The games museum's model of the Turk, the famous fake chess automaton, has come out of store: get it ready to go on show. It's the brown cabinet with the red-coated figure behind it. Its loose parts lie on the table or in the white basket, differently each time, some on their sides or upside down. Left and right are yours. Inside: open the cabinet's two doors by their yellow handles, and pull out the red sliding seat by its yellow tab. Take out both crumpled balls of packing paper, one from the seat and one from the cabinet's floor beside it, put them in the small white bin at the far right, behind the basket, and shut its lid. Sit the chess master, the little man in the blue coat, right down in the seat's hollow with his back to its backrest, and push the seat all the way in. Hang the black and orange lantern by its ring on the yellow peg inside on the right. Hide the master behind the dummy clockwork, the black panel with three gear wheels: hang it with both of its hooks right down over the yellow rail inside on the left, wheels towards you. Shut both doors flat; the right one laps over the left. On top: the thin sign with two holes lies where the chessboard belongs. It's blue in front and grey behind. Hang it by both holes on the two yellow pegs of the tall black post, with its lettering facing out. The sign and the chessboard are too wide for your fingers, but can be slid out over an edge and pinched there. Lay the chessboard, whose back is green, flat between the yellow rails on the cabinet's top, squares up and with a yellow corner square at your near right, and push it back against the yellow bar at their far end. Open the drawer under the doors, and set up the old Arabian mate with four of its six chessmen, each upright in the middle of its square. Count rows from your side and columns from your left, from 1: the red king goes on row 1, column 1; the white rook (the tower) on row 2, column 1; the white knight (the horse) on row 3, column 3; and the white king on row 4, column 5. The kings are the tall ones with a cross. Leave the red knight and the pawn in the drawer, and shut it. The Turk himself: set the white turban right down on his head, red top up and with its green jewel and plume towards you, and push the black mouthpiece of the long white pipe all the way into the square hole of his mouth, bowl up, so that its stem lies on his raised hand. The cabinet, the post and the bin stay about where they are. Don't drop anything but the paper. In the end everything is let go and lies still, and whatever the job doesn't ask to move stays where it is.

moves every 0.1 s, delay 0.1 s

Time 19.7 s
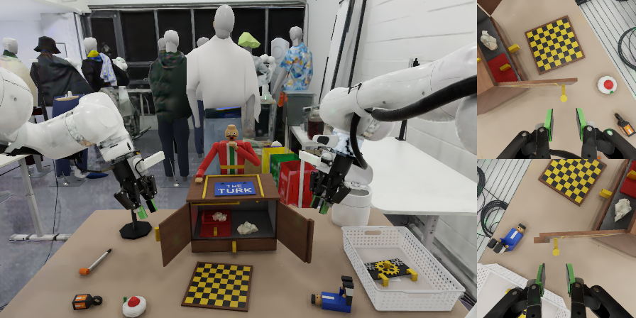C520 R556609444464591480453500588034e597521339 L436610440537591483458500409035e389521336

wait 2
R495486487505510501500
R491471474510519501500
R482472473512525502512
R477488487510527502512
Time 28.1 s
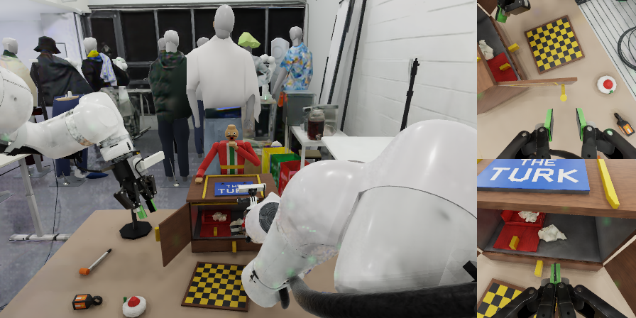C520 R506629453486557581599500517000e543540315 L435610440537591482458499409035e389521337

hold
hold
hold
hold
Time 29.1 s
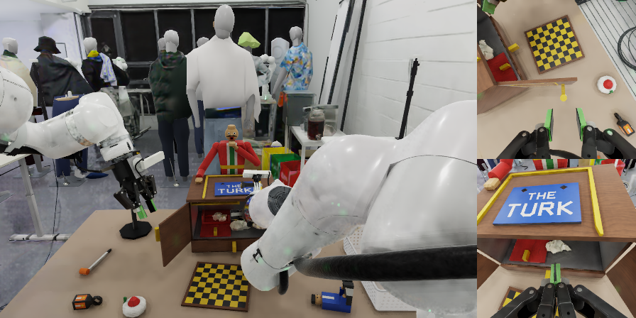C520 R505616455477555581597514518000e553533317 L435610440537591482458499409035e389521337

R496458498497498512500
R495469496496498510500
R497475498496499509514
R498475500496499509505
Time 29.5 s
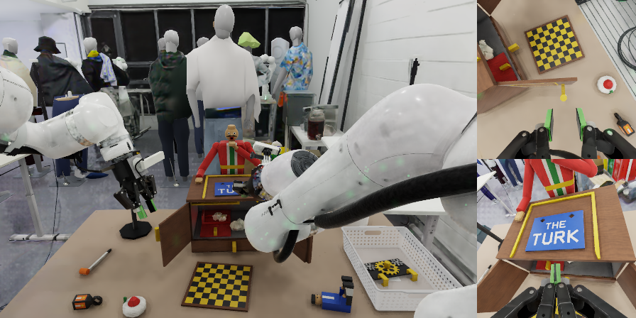C520 R503598455465553578593532519001e572524320 L435610440537591482458499409035e389521337

R496479500493500509516
R494483498489501509507
R493486498487501509525
R493485499487501509515
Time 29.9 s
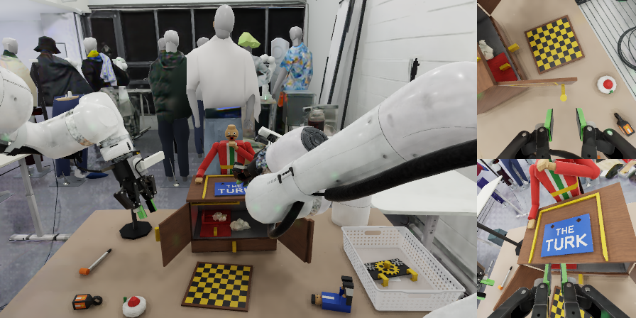C520 R502589455459556572587547514017e581521321 L435610440537591482458499409035e389521337

R488501495482505506540
R484517493476509502540
R487519493488509495540
R492510496502506491534
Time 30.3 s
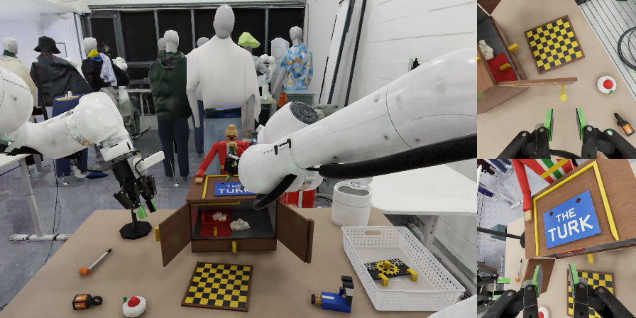C520 R496590453460570560584554493047e581521321 L435610440537591482458499409035e389521337

R496513495508506490531
R496513495507506490522
R496513498512506486514
R495516498516506482505
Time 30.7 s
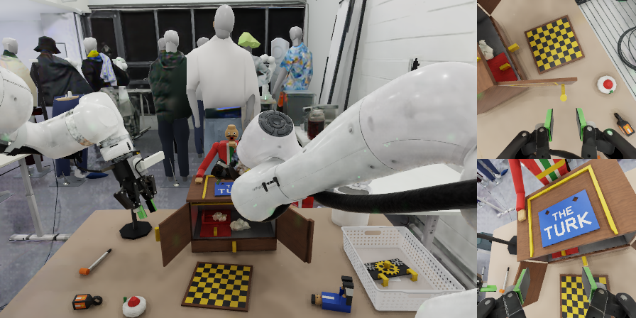C520 R493594451477567571592539492083e566529312 L435610440537591482458499409035e389521337

R498527503520507482500
R500534507521506483500
R507544517519504487500
R508547522517503490500
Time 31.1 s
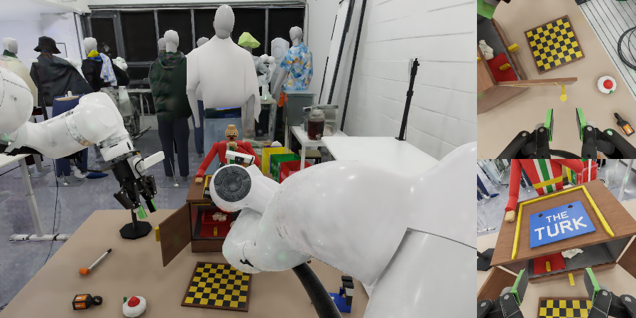C520 R493606453497550587598518493083e543547301 L435610440537591482458499409035e389521337

R511548525514501493500
R511548526513500495500
R508540521510499497500
R506533518508500497500
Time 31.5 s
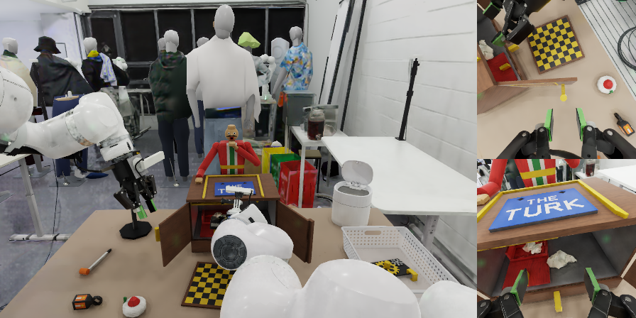C520 R499629464503530595600508494083e523580301 L435610440537591482458499409035e389521337

R503521512506500498500
R502515508505500499500
R501506504
hold
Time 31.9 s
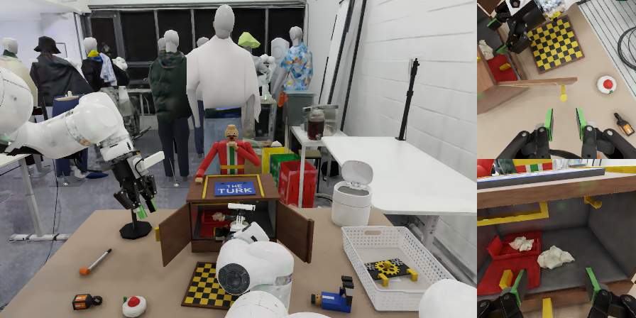C520 R501637468504523597600506494083e518595304 L435610440537591482458499409035e389521337

R498497499
R499498499
hold
hold
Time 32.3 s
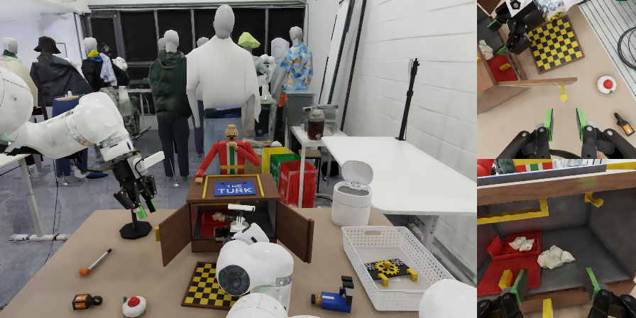C520 R500636468504523597600506495083e518597307 L435610440537591482458499409035e389521337

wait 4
R501503515500496500500
R502506529500492500500
R503506528500493500500
R500505521
R494504510
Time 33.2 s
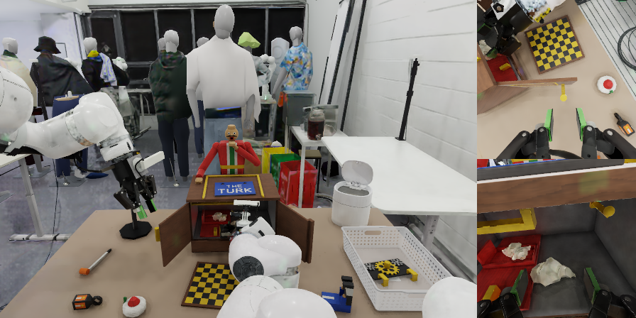C520 R501638478496523597600506502083e516597316 L435610440537591482458499409035e389521337

R496505509
R501504514
R500503510
R498501503
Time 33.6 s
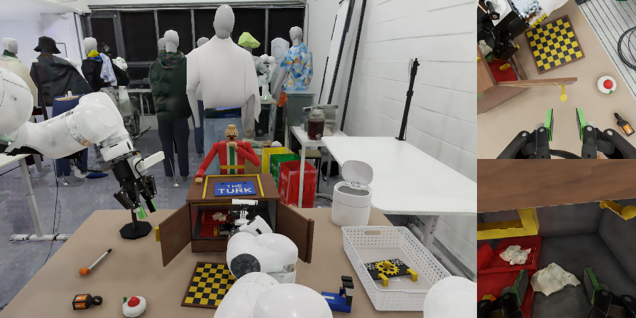C520 R501639481497523597600506502083e515598319 L435610440537591482458499409035e389521337

R498501499500500500460
R500501499500500500460
R501501500500500500460
R500500500500500500460
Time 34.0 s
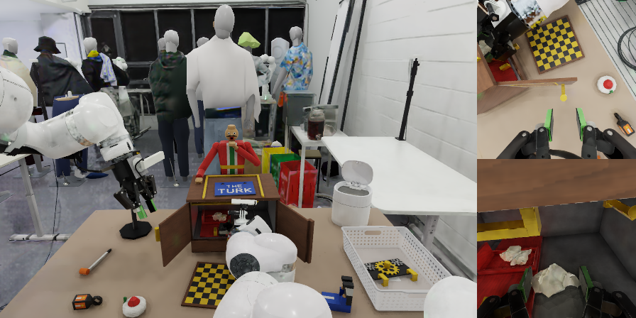C520 R500639481497523597600506502062e515598319 L435610440537591482458499409035e389521337

R500501500500500500460
R500500500500500500460
R500500500500500500460
hold
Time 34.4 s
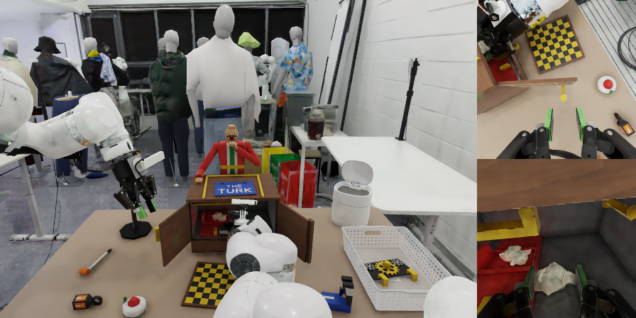C520 R500639481497523597600506502061e516597318 L435610440537591482458499409035e389521337

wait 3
R500494494
R500487487
R501484474
R503487466
R503492465
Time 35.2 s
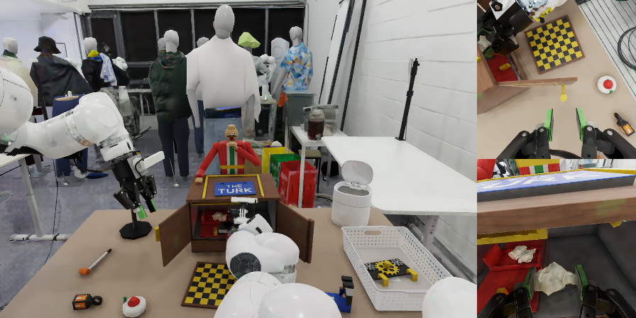C520 R500635472497524597600506502061e517594312 L435610440537591482458499409035e389521337

R503494478
R502494485
R502494488
R502494485
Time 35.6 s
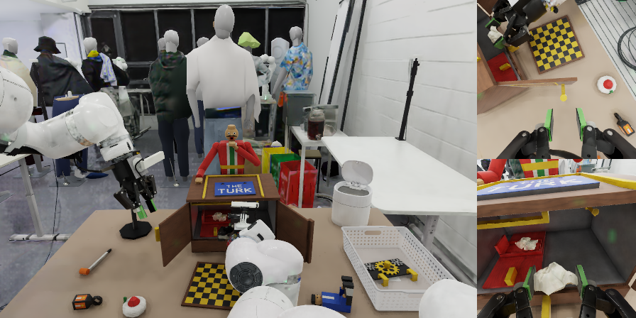C520 R501633465497524597600506502061e519592303 L435610440537591482458499409035e389521337

R502495485
R502496490
R501496493
R501496493
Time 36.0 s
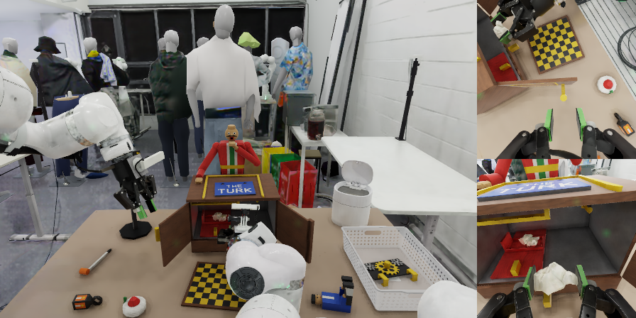C520 R501632460497523597600506502061e521591297 L435610440537591482458499409035e389521337

R501496492
R501496492
R502496494
R502497497
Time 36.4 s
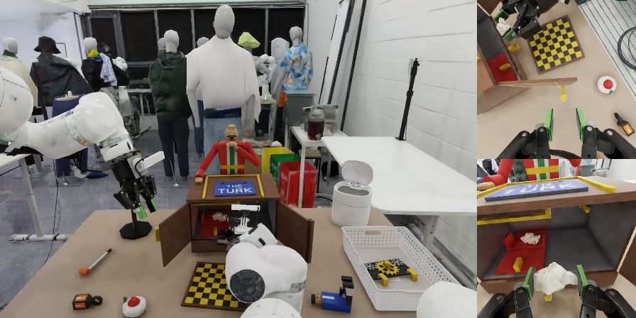C520 R501631457497523597600506502061e522590295 L435610440537591482458499409035e389521337

R501498499
hold
hold
R512479497 L516489486503490500500
R524460494500500499490 L533478472505481499500
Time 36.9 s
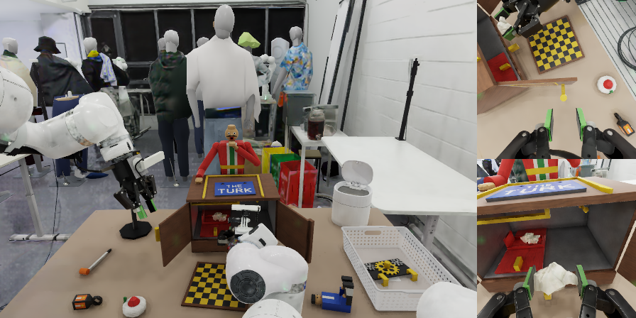C520 R501630456497523597600506502061e523588294 L436609440537591484461500408035e388521334

R531449490499499498490 L541474463508475498500
R529454489498499498490 L535481470507472497500
R529456493499500498490 L527493489507470496500
R532457495499501497490 L522498498507469495500
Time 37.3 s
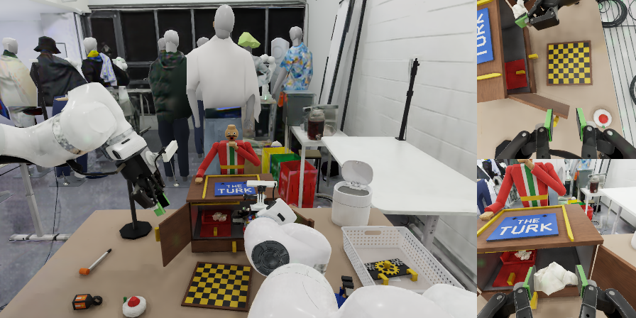C520 R513610453497524597600504502061e529572291 L451599429543590507498509400035e381523313

R537462502498503497490 L513503507506468494500
R541467507496505497490 L511506510506469493500
R544478517495508497490 L511507515507469493500
R545486523494510497490 L512508516507469494500
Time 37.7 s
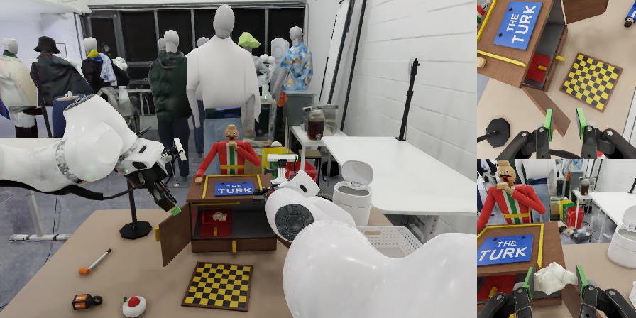C520 R529595455504527596600499496061e537558292 L458600432541584535544515412035e383525304

R544494528494512497490 L511506513505475496500
R544495530495513497490 L509504511504482498500
R545496529495512499490 L507502510503485498500
R545496528496512500490 L507503510504484497500
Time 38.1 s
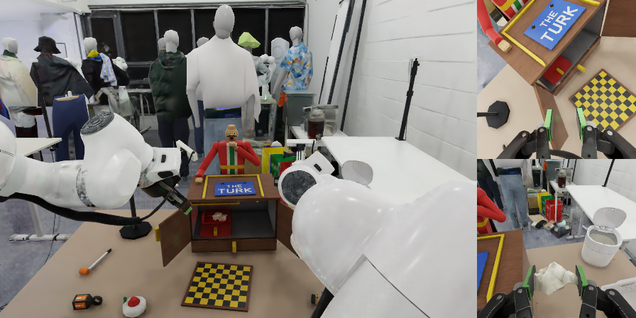C520 R549593466522535591597495478061e538550302 L462602437531579553572517433035e393525302

R546495527496512501490 L508504510504484498500
R546493526498512502490 L508505511504484498500
R545496525498511503490 L509504511503484498500
R546498526497510504490 L509504512504484498500
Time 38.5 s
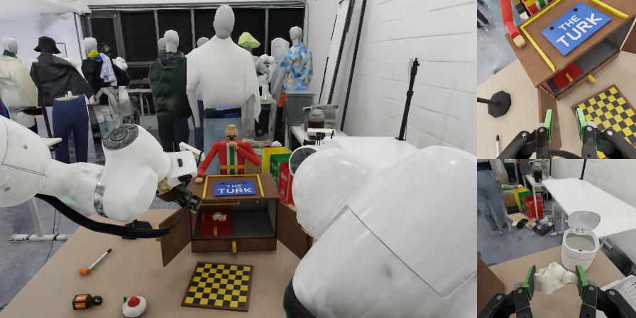C520 R572591478539540583591496459061e538545317 L466604442520574564588515455035e407527301

R545503529496509504490 L510509512504485497500
R543506531496507504490 L512514513504485497500
R539516533495504504490 L512517515504485496500
R535522534495502504490 L512516516504485497500
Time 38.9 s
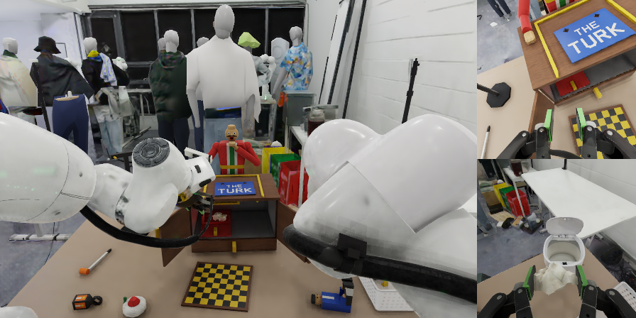C520 R591594490545548575586498450061e544540335 L470609447509570570596512476035e422532302

R531526535495500505490 L515529519504486495500
R529527535495500504490 L519542523504485493500
R522527530496499503490 L518544524504489493500
R518525527497499501490 L515537520504492495500
